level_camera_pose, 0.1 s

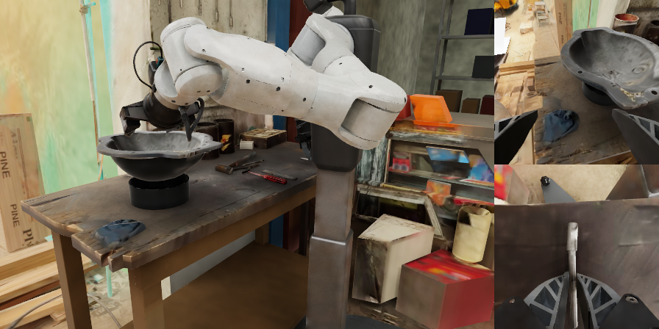R 247 391 1391, 19 97 -15, -63 0 -77, 6. L -200 153 741, -46 57 68, 83 0 56, 80. Camera 416, 0 29 96, 100 0 0
R562598598519597485437500423006 L450538435454557568583500556080

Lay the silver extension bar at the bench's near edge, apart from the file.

R562600598519597485437500423000
